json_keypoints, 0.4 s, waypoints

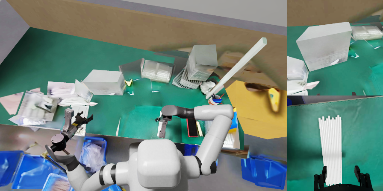R 310 -105 73, 2 8 -100, 28 96 8, 63. L 364 423 285, 75 -32 -58, -40 -92 0, 71. Camera 65 42 1227, 39 -2 -92, -10 -100 -2
{"right": {"points": [307.3, -114.2, 192.8, 298.2, -144.6, 69.9, 321.0, -65.2, 76.4]}, "left": {"points": [274.4, 461.6, 354.5, 346.3, 381.1, 285.0, 382.4, 464.2, 285.3]}}

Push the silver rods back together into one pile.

{"right": {"points": [280.0, -208.0, 225.3, 274.5, -225.6, 98.4, 299.3, -140.6, 117.9]}}
